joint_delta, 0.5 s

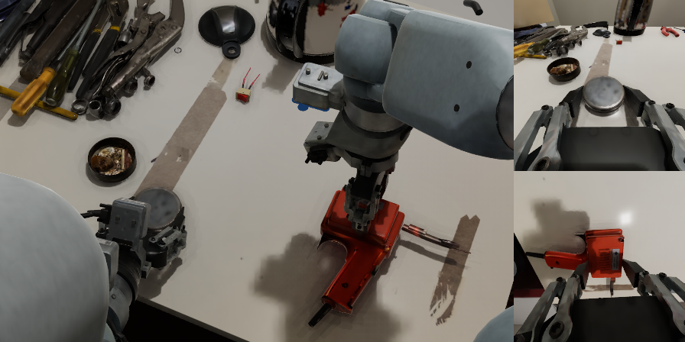R joints 47 75 -111 74 63 -39 -48, 542 -145 52, -3 -8 -100, 99 -14 -1, 58. L joints 66 -63 8 -111 -36 18 -48, 505 133 9, 90 4 -44, 4 -100 0, 69. Camera -17 -152 952, 54 15 -83, 27 -96 0

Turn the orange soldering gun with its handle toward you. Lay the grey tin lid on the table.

R507510482496518512512483 L500500500500500500500489
